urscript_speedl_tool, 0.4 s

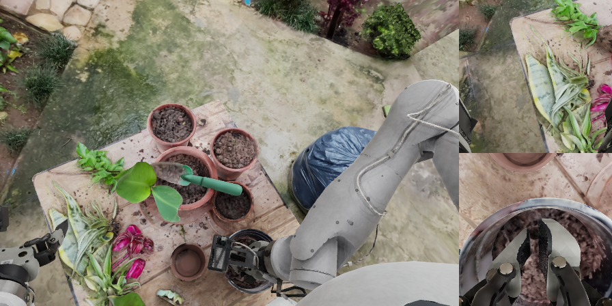R 136 797 118, -44 90 9, 19 0 98, 7. L -273 661 148, -18 58 80, 97 -1 22, 121. Camera 890, 14 89 44, 99 -15 0

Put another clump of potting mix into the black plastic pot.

speedl(in_tool([0.001, 0.000, 0.012, 0.01, 0.00, 0.00]), a=5) # right
rq_move(203) # right
speedl(in_tool([0.000, 0.000, 0.000, 0.00, 0.00, 0.00]), a=5) # left
rq_move(0) # left
